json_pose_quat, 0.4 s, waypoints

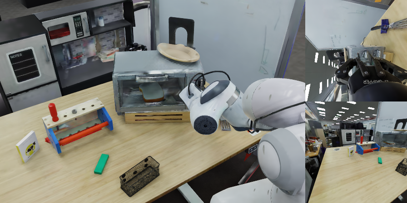R 445 -258 210, 66 -69 -30, -22 20 -95, 38. Camera -163 508 915, 59 -50 -63, -65 -76 0
{"arm": {"position": [0.445, -0.258, 0.210], "rotation": [0.214, -0.308, 0.745, -0.552], "gripper": 0.038}}

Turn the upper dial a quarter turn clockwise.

{"arm": {"position": [0.450, -0.248, 0.190], "rotation": [0.229, -0.317, 0.750, -0.533]}}
